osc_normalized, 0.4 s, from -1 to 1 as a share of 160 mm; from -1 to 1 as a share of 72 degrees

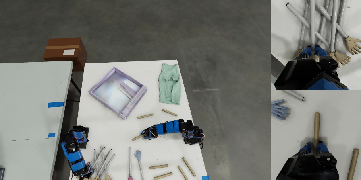R 5 -53 14, 0 30 -95, 89 44 14, 21. L -191 241 30, -1 -2 -100, -48 -88 3, 15. Camera -162 14 911, 47 -1 -88, 0 -100 1

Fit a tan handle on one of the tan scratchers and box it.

[0.016, 0.042, 0.067, -0.018, 0.001, -0.019, 1.00, -0.008, -0.015, 0.026, 0.005, -0.013, 0.006, 1.00]
